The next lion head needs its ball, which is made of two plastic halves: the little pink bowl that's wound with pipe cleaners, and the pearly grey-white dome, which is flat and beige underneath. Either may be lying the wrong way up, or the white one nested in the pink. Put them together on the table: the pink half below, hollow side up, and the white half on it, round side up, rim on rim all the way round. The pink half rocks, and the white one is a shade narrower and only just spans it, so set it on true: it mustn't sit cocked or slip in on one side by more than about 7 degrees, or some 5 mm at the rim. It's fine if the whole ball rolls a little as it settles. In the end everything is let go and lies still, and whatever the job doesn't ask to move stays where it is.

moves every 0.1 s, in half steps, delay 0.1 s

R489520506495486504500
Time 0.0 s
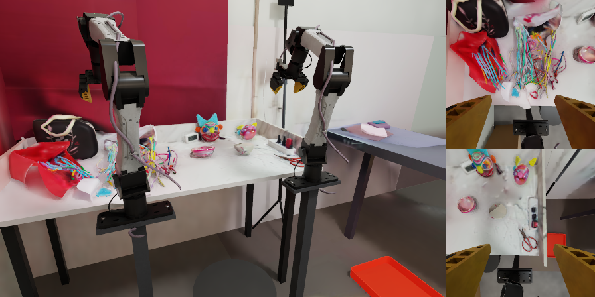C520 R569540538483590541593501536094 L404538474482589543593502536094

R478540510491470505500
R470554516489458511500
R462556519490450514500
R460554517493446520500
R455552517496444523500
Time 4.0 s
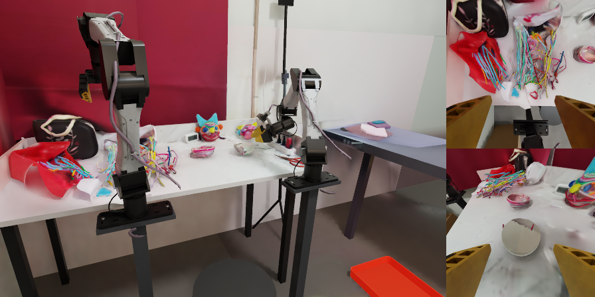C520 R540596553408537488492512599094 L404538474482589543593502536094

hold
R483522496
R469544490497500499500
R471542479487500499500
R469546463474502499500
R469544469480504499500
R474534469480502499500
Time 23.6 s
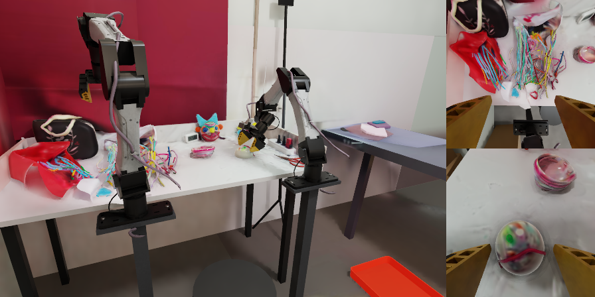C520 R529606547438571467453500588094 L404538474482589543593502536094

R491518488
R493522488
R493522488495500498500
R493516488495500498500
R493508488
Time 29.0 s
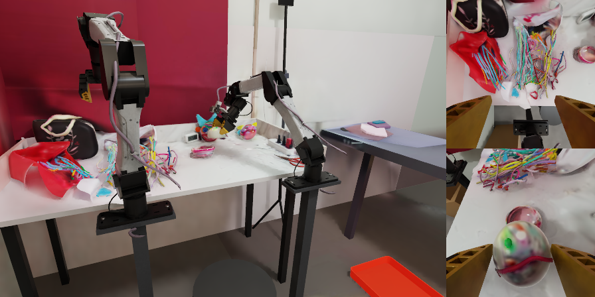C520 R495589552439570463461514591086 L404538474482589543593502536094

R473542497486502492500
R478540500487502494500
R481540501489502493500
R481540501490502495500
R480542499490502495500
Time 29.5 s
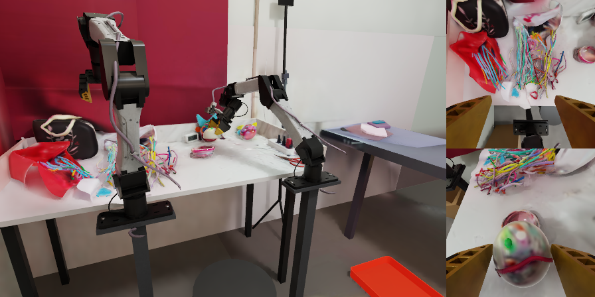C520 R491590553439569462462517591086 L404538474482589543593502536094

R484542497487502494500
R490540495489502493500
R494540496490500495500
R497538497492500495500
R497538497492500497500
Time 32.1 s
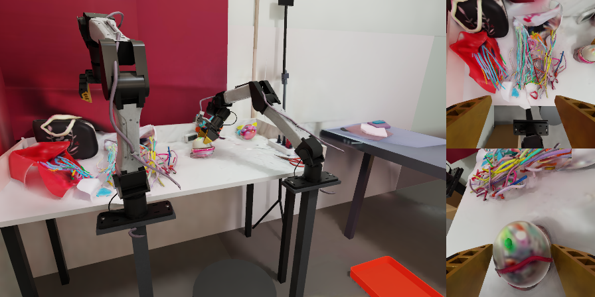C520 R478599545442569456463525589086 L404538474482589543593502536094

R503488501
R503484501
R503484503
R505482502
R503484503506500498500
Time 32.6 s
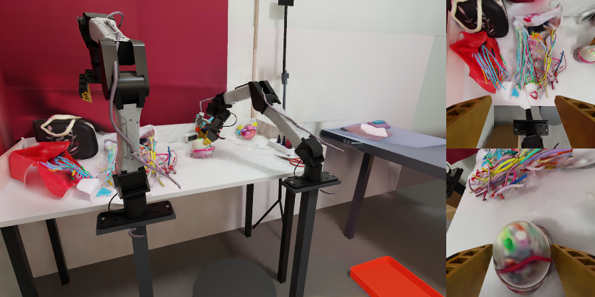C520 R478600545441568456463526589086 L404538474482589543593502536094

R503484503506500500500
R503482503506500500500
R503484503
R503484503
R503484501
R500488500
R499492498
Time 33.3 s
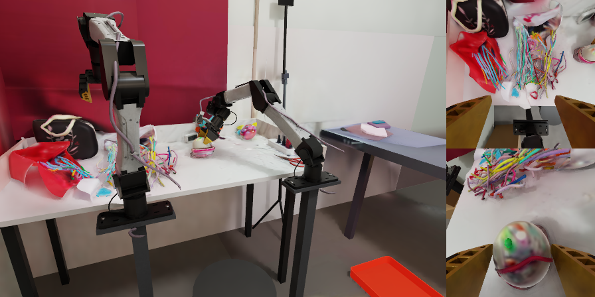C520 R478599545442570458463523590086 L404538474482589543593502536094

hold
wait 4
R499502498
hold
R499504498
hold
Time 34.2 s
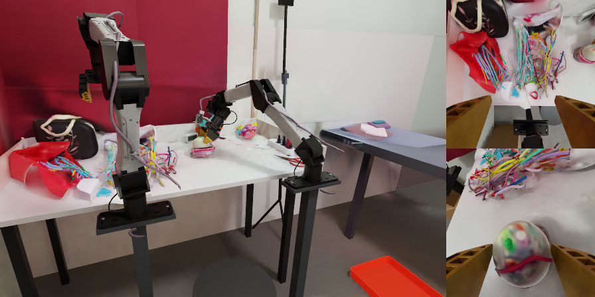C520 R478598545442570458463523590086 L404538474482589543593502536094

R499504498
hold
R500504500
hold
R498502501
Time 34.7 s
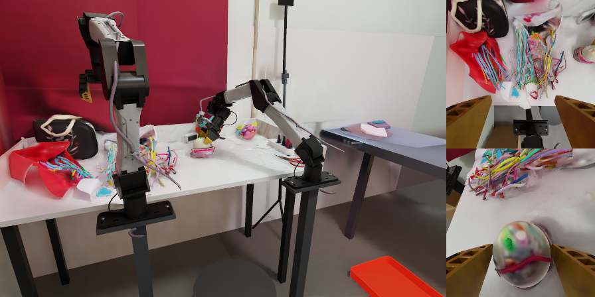C520 R479599544442570457463525590086 L404538474482589543593502536094

hold
R496500501
R497500503
R496500501
R496502501
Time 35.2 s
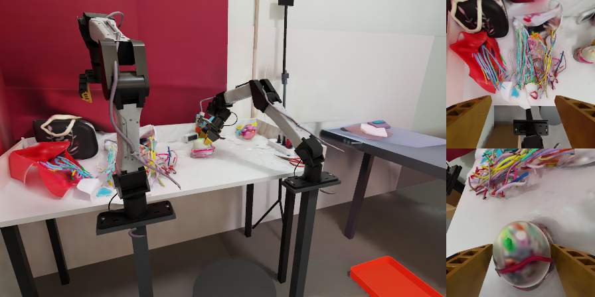C520 R479600544443570457463525590086 L404538474482589543593502536094

R497502503
R497500503
R497502503
R495502504
R496502501
hold
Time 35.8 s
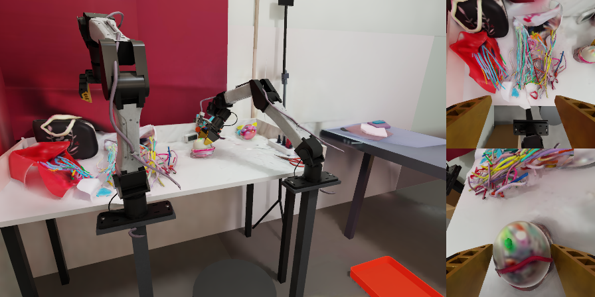C520 R479600544442570458463524590086 L404538474482589543593502536094

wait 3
R499496503
R497492503
R496492506
R494492507
R493492509
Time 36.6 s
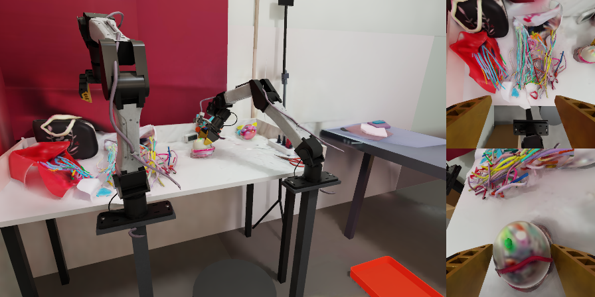C520 R479600544442570458463524590086 L404538474482589543593502536094

R495498508
R494500507
R496502506
R496504506
R497506503
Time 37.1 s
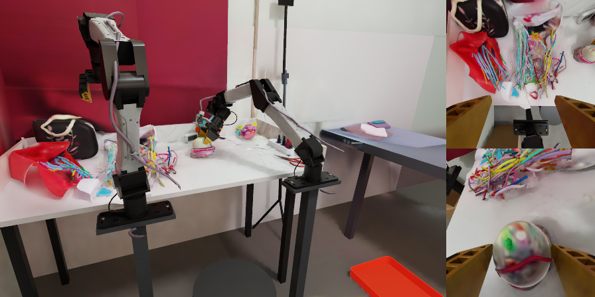C520 R478599544442569458463523590086 L404538474482589543593502536094

R497508503
R497508503
R497508503
R497508503
R497508503
R499510503
R500512500
R502514499
R502512499
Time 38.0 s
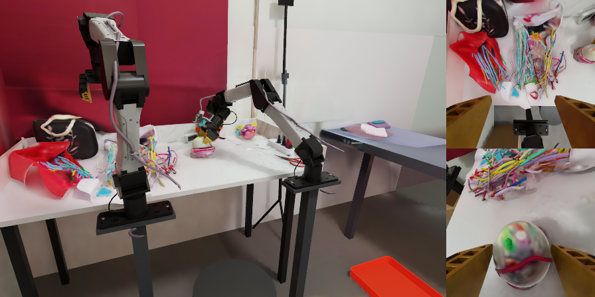C520 R478599545441569458463522590086 L404538474482589543593502536094

R500508500
hold
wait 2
R500494500
R500490500
R500490500
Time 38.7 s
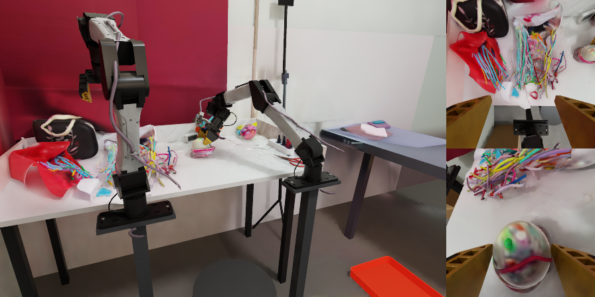C520 R478600545442569458463523590086 L404538474482589543593502536094

R502494499
R504498499
hold
R505500496
R505500496
R505502496
R505502496
R505504496
R505504496
R505504496
R505504496
R505504496
R505504496
R504500499
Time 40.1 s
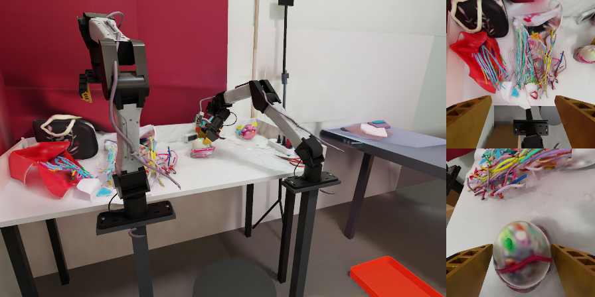C520 R478600545442569457463524590086 L404538474482589543593502536094

R504496499
R504496500
R504496500
R505496502
R503496503
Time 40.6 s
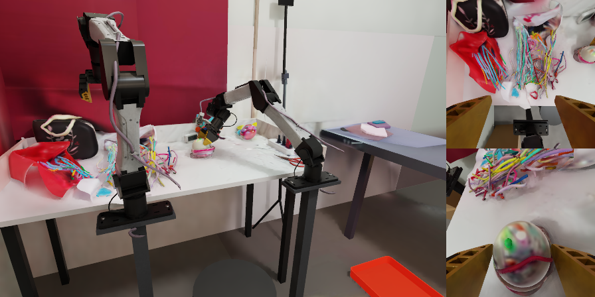C520 R478600544441568457462524589086 L404538474482589543593502536094

R503496503
R503496503
R503496503
R501496504
hold
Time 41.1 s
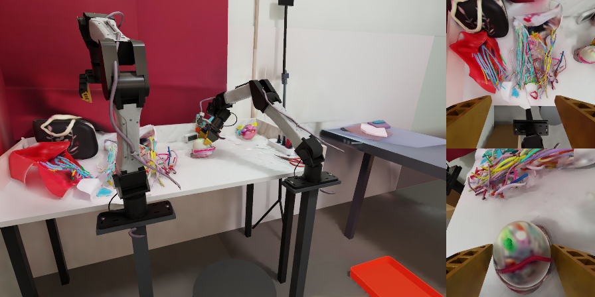C520 R478600544442569457463524590086 L404538474482589543593502536094

hold
R499498503502500499514
R499496503502500499509
R498496501501500502506
R496492501
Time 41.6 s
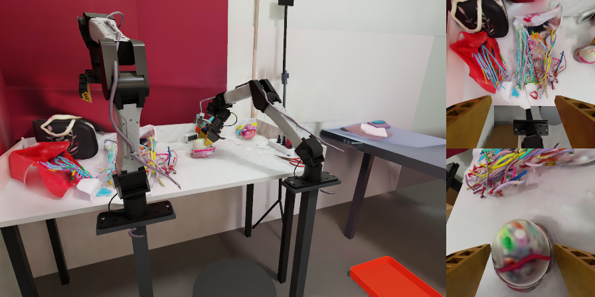C520 R479601545443571458463523590094 L404538474482589543593502536094

R495492498
R495492498
R497486499
R499480503
R502456510
R501434521502500506500
R504420526513498512500
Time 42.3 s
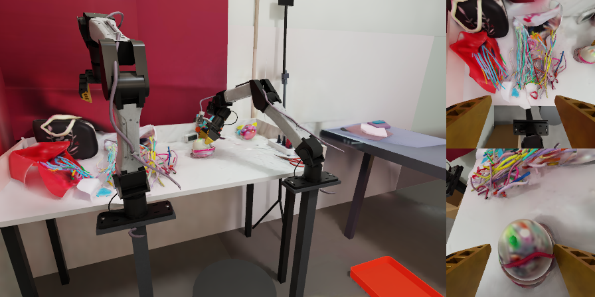C520 R480597543444570456464527589094 L404538474482589543593502536094

R512424525523498517500
R522424518530500518500
R529414508538500522500
R523442504526500514500
R518482504514500503500
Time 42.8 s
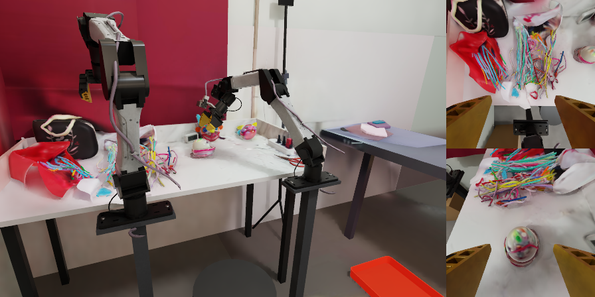C520 R481579546435569468462506592094 L404538474482589543593502536094

R509520507
R509538507500500494500
R505532509
R505530509
R505526509
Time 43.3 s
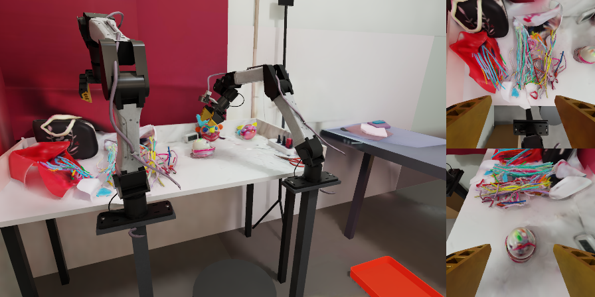C520 R483575546434569471461501592094 L404538474482589543593502536094

R505524507
R501520504
R498518501
R498516501
R497510499
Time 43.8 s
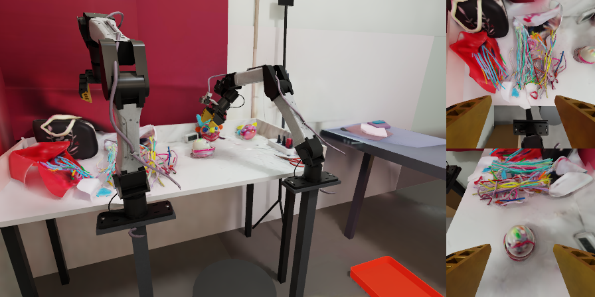C520 R483577547434570471461501592094 L404538474482589543593502536094

R499504498
hold
hold
hold
hold
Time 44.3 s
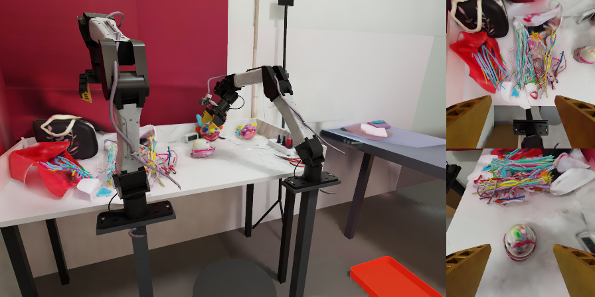C520 R483579547435570471461502592094 L404538474482589543593502536094

hold
hold
hold
hold
hold
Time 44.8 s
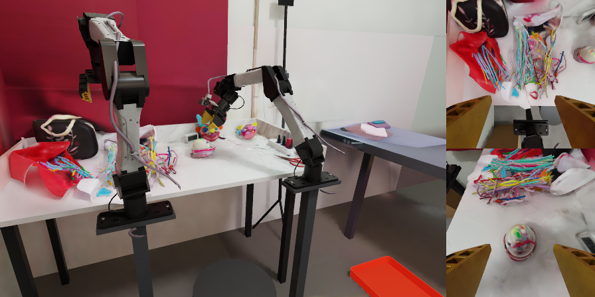C520 R483579547435570471461502592094 L404538474482589543593502536094

hold
hold
hold
hold
hold
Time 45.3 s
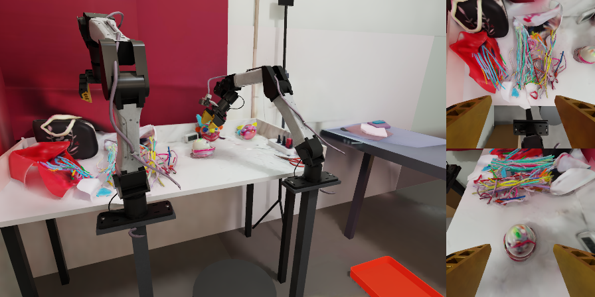C520 R483579547435570471461502592094 L404538474482589543593502536094

done
